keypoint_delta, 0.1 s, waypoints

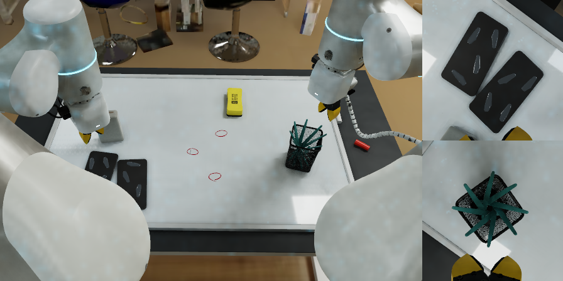R 309 670 648, 0 100 0, -60 0 80, 17. L -297 709 599, -1 100 1, -84 0 -54, 24. Camera 836, 1 77 64, 100 -1 0

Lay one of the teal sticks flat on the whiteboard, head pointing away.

R500499501503500496497500504 L501501501504501499497501494
